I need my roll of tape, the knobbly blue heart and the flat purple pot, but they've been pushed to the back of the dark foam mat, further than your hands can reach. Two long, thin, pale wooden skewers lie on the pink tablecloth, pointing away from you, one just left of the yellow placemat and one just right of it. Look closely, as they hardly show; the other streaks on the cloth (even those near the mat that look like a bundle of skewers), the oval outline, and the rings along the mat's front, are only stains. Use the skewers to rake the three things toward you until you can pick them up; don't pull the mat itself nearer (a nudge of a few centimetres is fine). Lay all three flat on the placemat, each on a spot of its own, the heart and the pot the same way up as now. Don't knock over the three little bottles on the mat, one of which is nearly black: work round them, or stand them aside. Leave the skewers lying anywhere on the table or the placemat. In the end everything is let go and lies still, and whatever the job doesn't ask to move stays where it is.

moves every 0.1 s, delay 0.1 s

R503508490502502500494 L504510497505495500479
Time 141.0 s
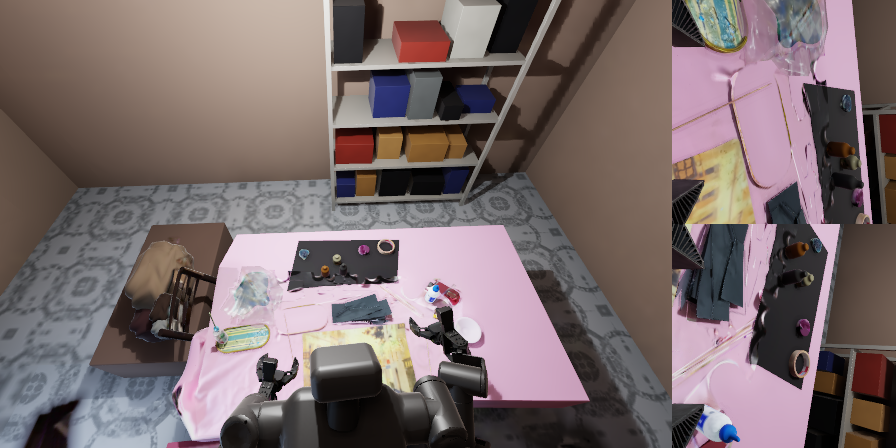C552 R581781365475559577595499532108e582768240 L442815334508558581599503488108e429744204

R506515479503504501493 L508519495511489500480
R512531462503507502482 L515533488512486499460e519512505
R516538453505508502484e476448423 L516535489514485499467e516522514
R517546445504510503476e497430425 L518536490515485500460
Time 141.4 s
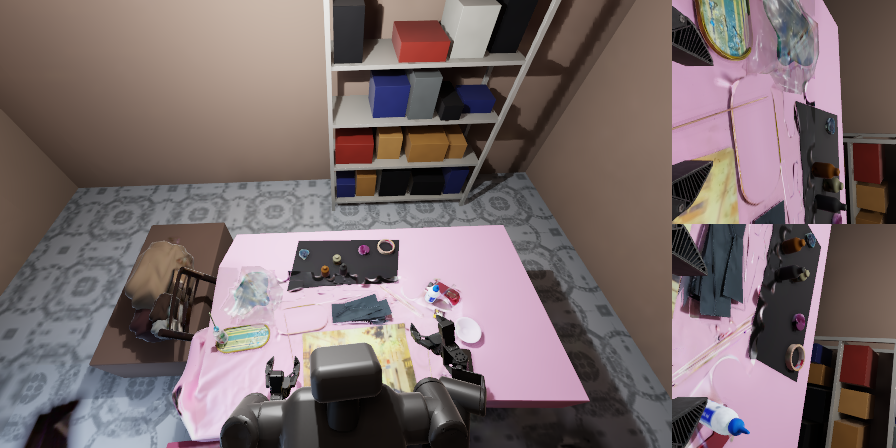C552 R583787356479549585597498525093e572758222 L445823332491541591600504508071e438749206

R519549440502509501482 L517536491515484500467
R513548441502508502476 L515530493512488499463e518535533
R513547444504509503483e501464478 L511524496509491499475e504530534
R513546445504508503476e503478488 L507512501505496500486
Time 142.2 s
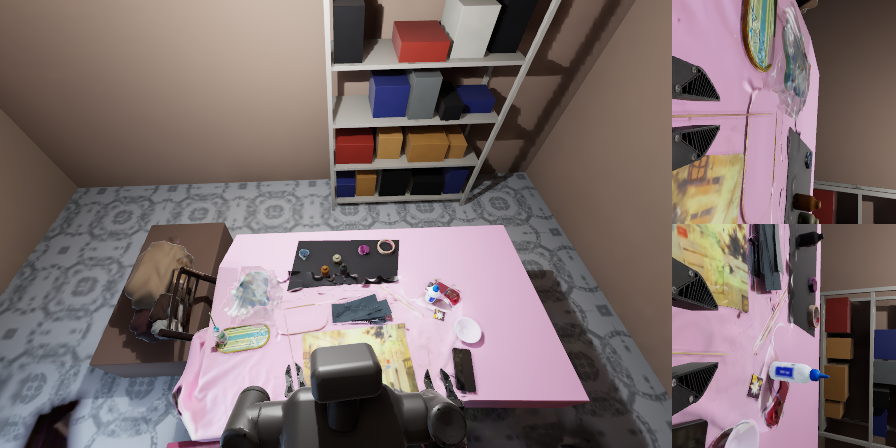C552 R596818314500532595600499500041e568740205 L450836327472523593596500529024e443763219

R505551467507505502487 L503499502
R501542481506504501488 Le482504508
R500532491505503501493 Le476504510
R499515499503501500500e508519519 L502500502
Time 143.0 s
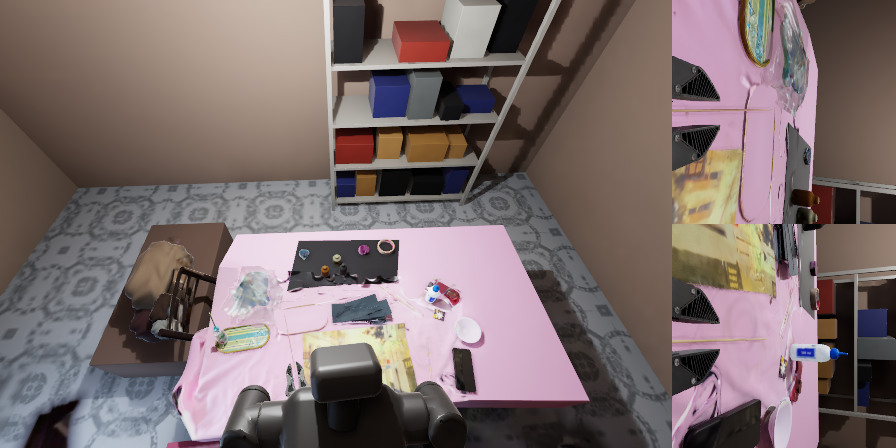C552 R597836304505523597600499495025e569755216 L451836328473523594596500528024e437764222

hold
hold
hold
hold
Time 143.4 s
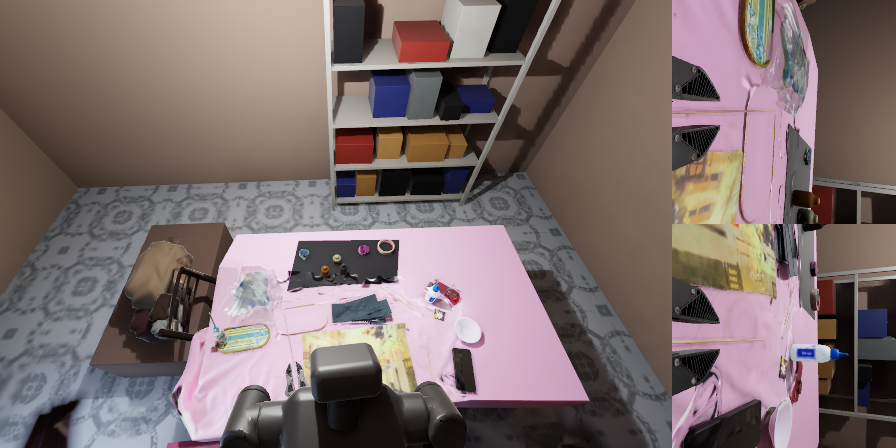C552 R597835304505523597600500495025e569756218 L450836328473523593596500528024e436765223

hold
R501510500500500500492 L501509499500499500492
R501519499500500500492 L501518498500499500492
R501519501500500501492 L502518499500499500492
R500514502e511513519 L502513501e495510517
R500510501e513509516 L502509501e491508516
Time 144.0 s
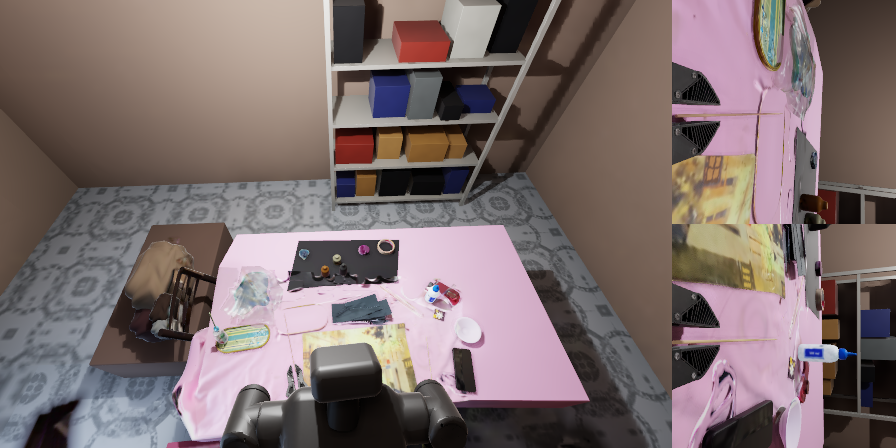C552 R597841303506523597600500494017e569760222 L450842327471523593595500530016e438767226

R497509501 L503506502
R498505502500499500486 L502503501500501500485
R500502502500500500486 L501502500500500500486
R501502500500500500491 L500502499500500500491e492502506
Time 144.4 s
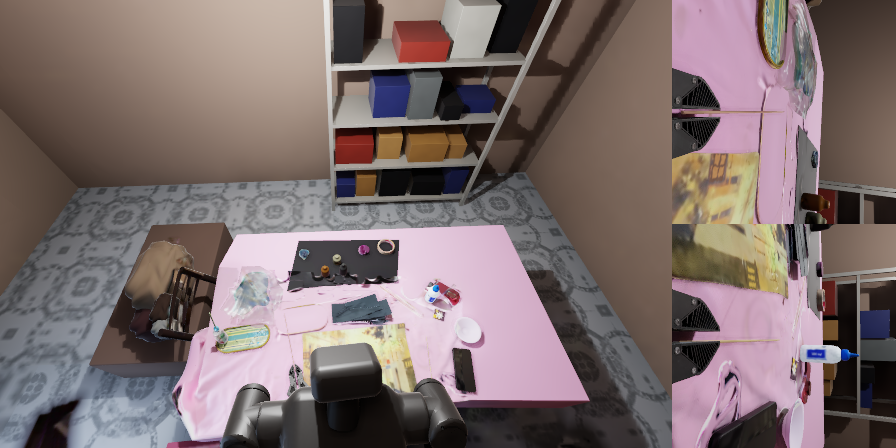C552 R597843303505522597600500495002e573763226 L451843328472522593596500529002e436769230

R500502499e510500504 L500502499e490502507
Re512499503 L501502500
R497502500 L501502499
R499502500 L500502499
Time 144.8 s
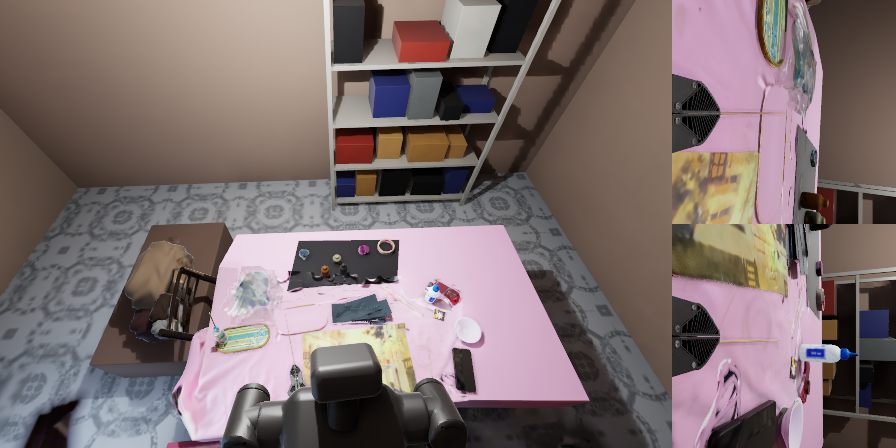C552 R597843303505522597600500495002e575763227 L451843328472522594596499529002e434770232

L499502499
R500497498 L499498498e489499502
R500493499 L500493499e485497499
R500486499e520482486 L501486501
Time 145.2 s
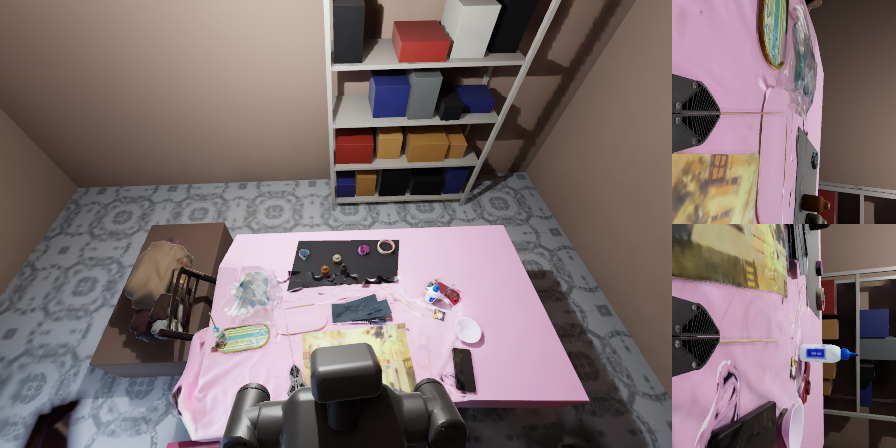C552 R597843304505522597600500495002e575762226 L450843328471522593596500530002e433770232

R502481500e523479485 L502481502
R499475501 L501476501
R499470502 L500471502
R501479500 L500479502
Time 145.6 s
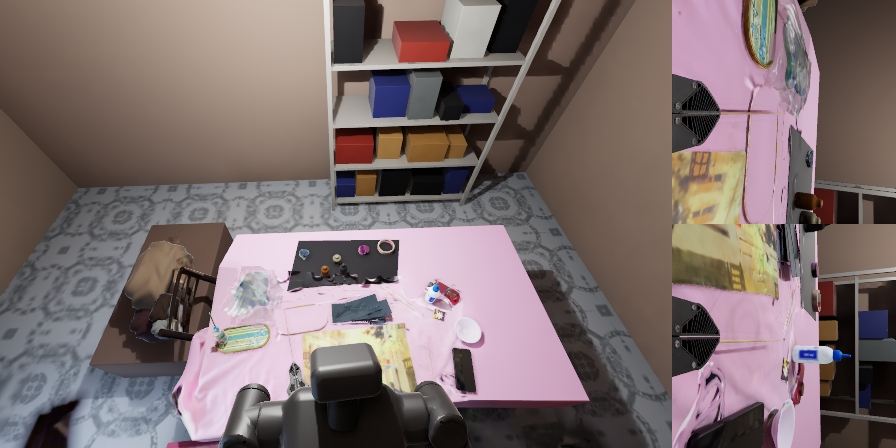C552 R596836305504523597600500495002e581755220 L451836329472523593596500529002e427767229

R502491498 L501491500
R501498499 L501498499
R501498500 L500498499
R501498499
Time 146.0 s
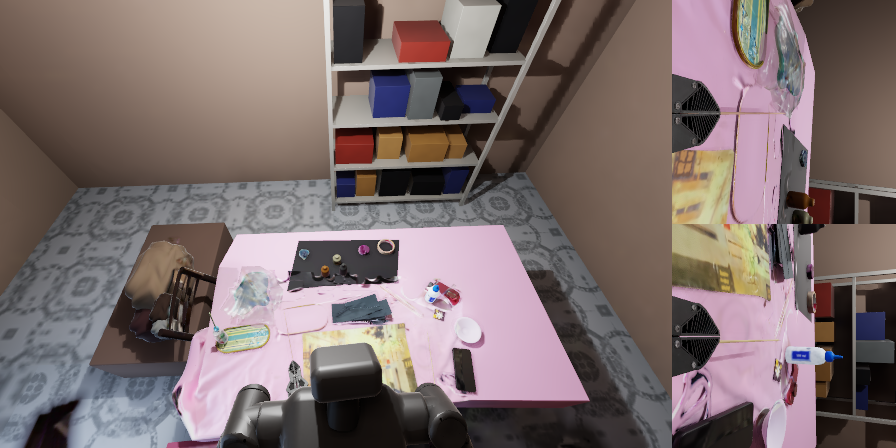C552 R596832305504523597600500496002e583751217 L450832329472523593596500529002e425765228

R502498499
hold
hold
hold
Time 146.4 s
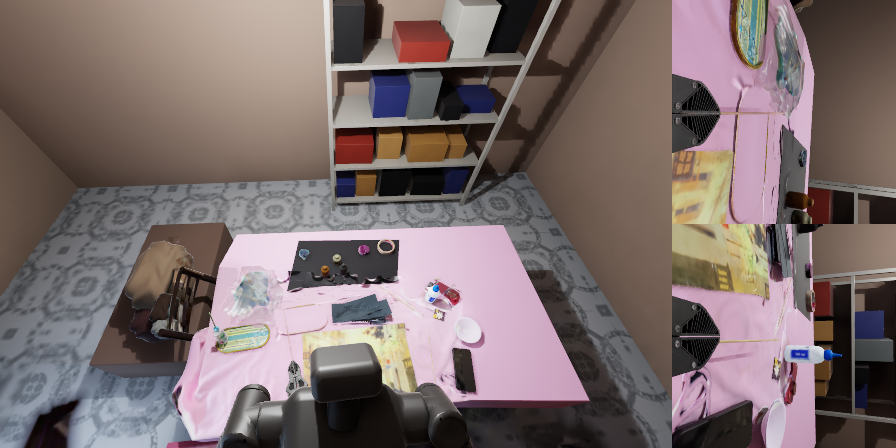C552 R597832305504522597600500495002e584750216 L450832329472522593596500529002e424765228

hold
R492491509498501504500 L496487508498502494499
R484483518496501508500 L492473516496505488499
R472469530495499512500 L487454525496508481499
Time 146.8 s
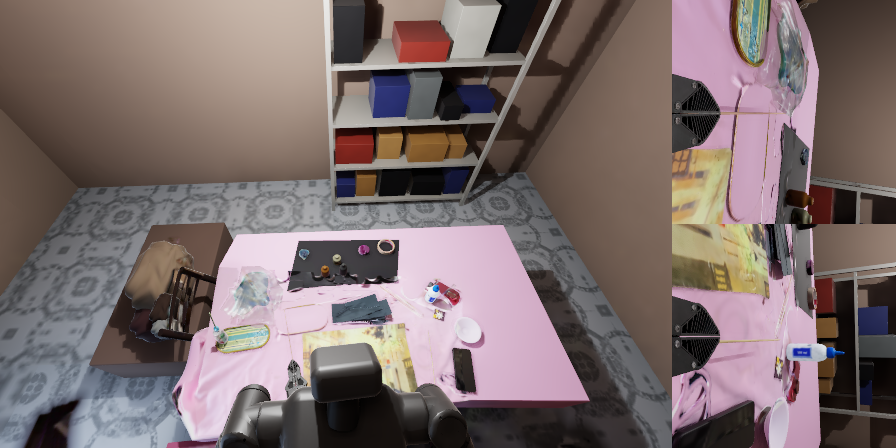C552 R595829308505525597600505494002e588745215 L449828332477528593596493526002e416760228

R466463536494499515500 L485445530495510476499
R461457540494499517500 L485440536495510475499
R460458539494499518500 L487440539495509475499
R461458542494500517500 L491445546494504476499e453459534
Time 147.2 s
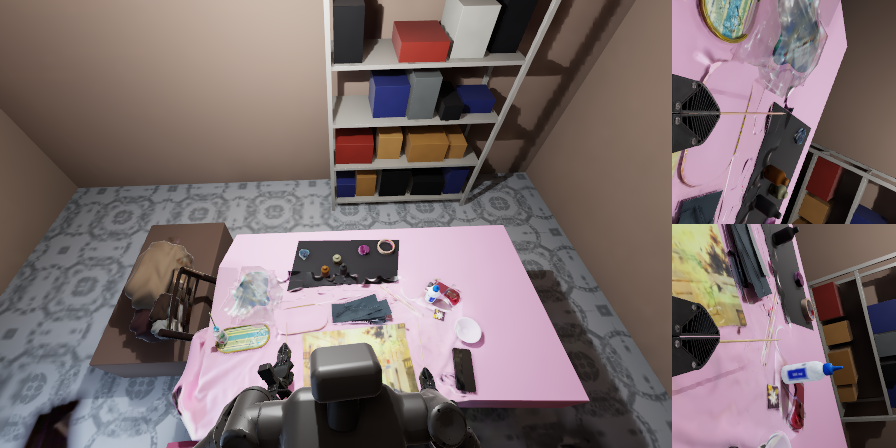C552 R582816324498535594596527491002e599733214 L443808345501542591590460518002e392745235

R464460544493500516500 L494449552493500477499e467470535
R465461548494501517500 L499455559493496478499
R466463551494502517500e512513520 L501458566493493480499
R467465556494502516500e506527524 L503462570492490481499
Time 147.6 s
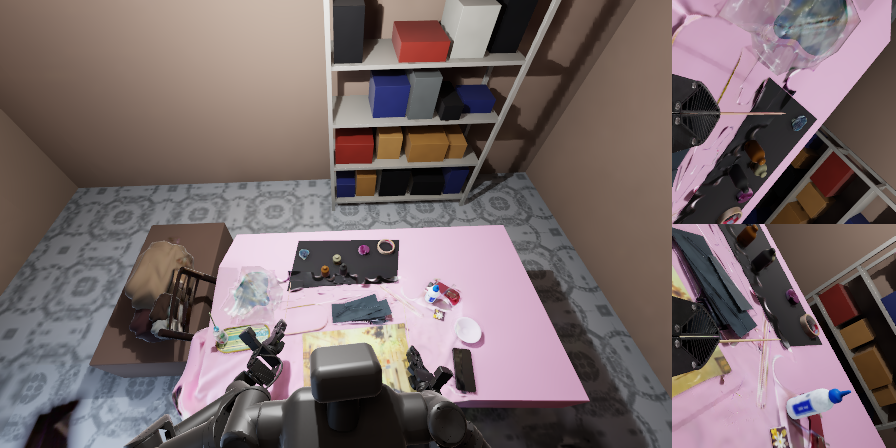C552 R571805339493544589587546484002e608731220 L442795362511554584575440529002e383738249

R471464560495503516500 L504462573493489481499
R473467563495505515500 L505463574493488481499
R474469565495505514500 L505465573492488481499e537541568
R474471567495505515500 L507465573491489480499e540530574
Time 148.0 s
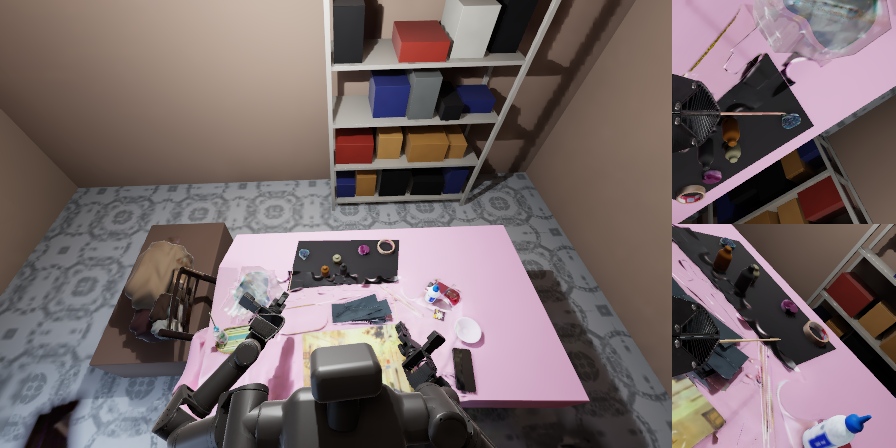C552 R561796360488553584573562471002e609746234 L444785388513565575550430551002e392753268

R477473568494506515500e475552567 L506466572491489480499
R477474569494507515500e466547571 L505473571492489482499
R477473569494507515500 L504482570491489483499
R476475568494507515500 L503496563492491486499
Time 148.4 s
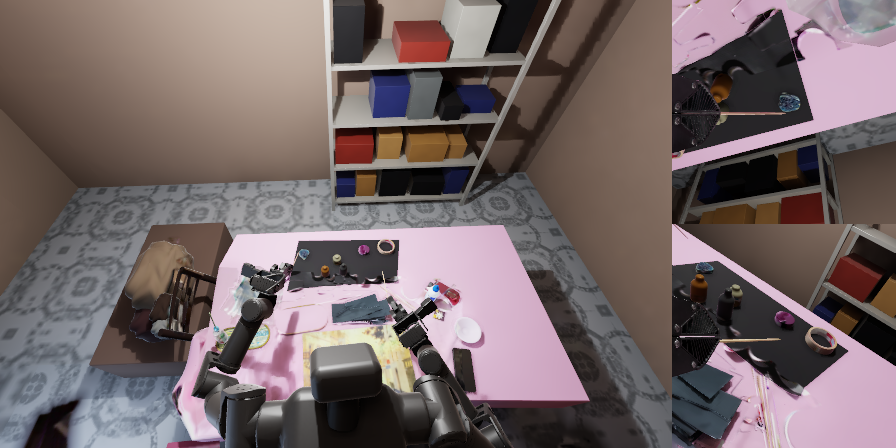C552 R552789388483562577553571454002e599765264 L447777418520573565519432570002e409758298

R476475567494507515500 L501503559493492490499
R476477566493506516500 L500514553493493493499
R477477566492506516500 L501517551494494494499
R480484565492507514500e460490565 L501515540495495495499
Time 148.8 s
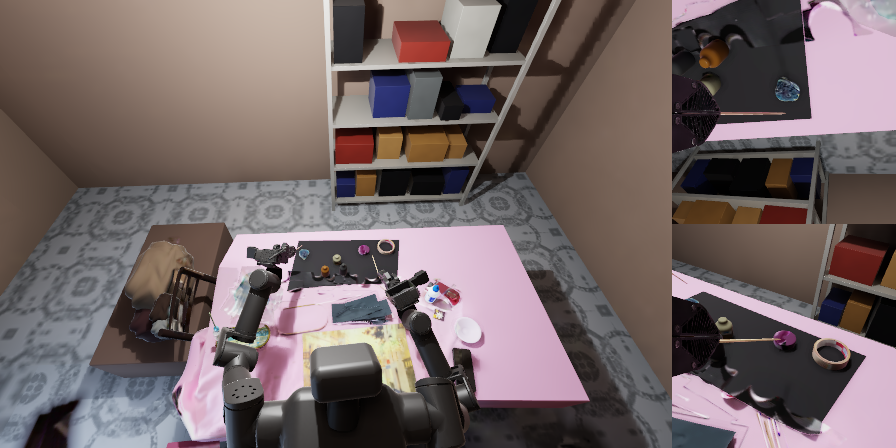C552 R545784410477566572535575443002e588769288 L447781437521577561505437578002e419752315

R481490564493507512500e464483560 L501511531496497496499
R485502557493507510500 L501503518498499498499
R489508552493506508500 L501498507
R491515548493505506500 L503496502
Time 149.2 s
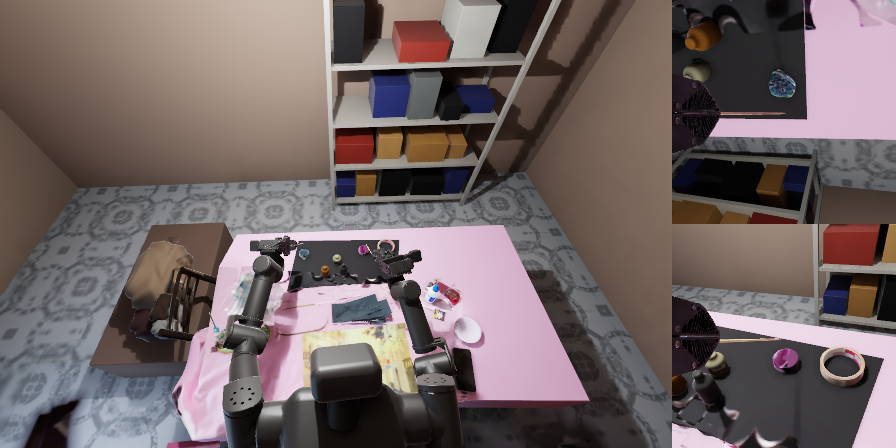C552 R539785436473570566515571431002e574761313 L447786447522579558499441581002e426744325

R493517547493505505500 L503498501
R494514538494504504500e488466536 L503498501
R494509529496503503500e492469529 L503498501
R499502516 L502498501e495497500
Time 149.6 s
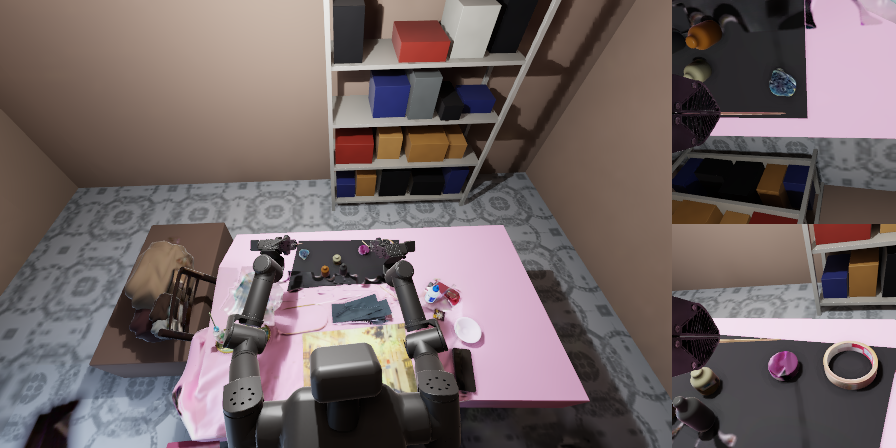C552 R538792451472573562506566425002e569752326 L447786447522579558499441581002e426743325

R500499506 L501498501e495497500
R498498501 L497499501
R498499500
R498498500
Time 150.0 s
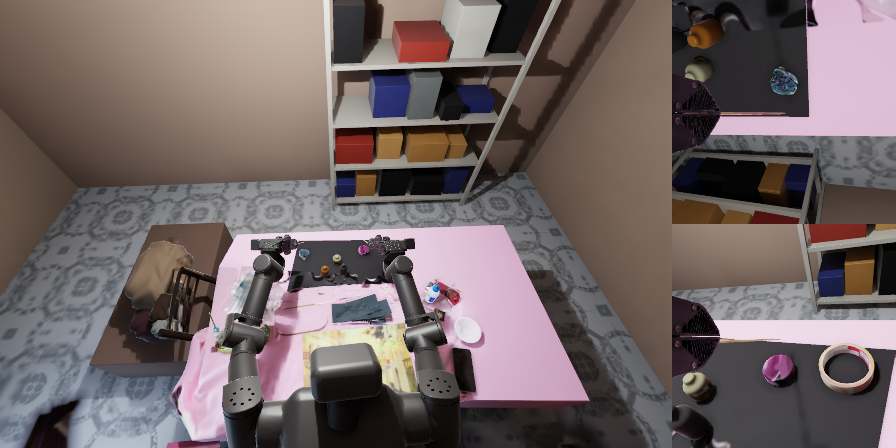C552 R538792452473574562506565425002e568748329 L448785448522579558500441581002e426743326

R498498501
R498499501
hold
hold
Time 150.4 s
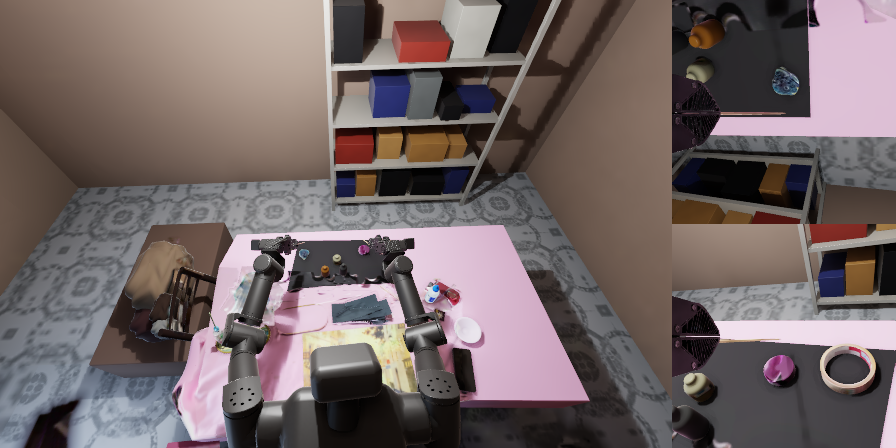C552 R538792452473574562506565425002e568748329 L448785448522579558500441581002e426743326

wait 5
R502510498 L500508498
R504521497 L501515496
R505527495 L502523493
R506525495 L503525493
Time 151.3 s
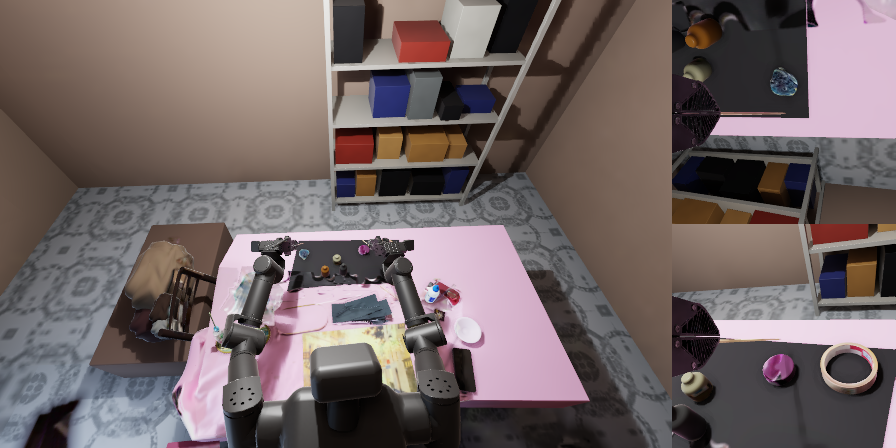C552 R538796452472573563506566425002e568749328 L448788447522578558499440580002e425744325

R504513495 L503521494
R503505493 L502517494
R502501483e516512487 L502510493
R503501474e522519478 L502505492
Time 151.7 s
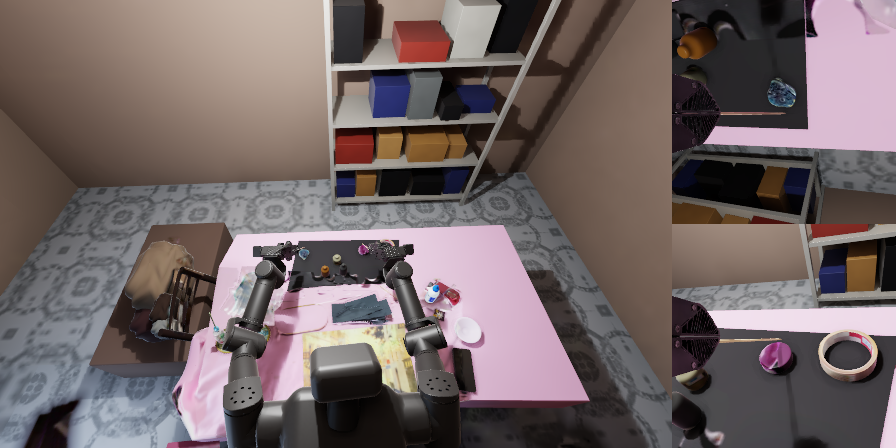C552 R538799449472573562504566425002e570753324 L449795445522578558499441580002e425747322

R504505467 L501502483
R501505466 L502503473
R502504467 L502504469
R504503468 L503505468
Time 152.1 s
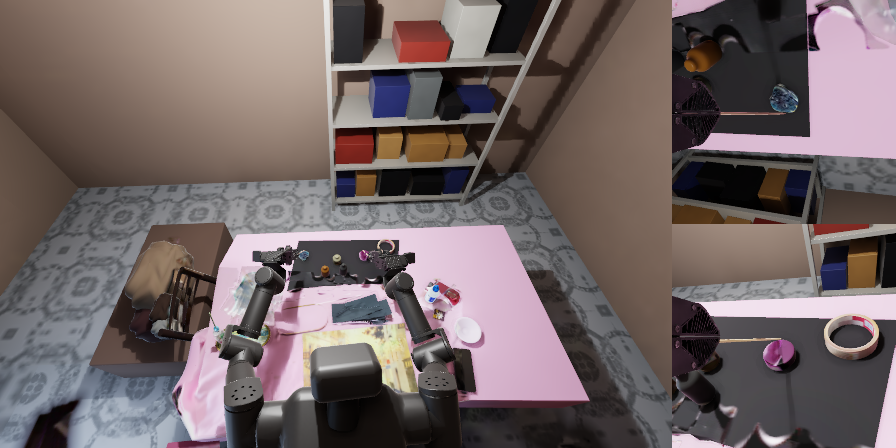C552 R538800436472573562506566425002e576760315 L449795437522578558499441580002e421753315

R503503476 L502503469
R503503483 L503504468
R503501492 L502503476
R503501497e508498499 L501504484
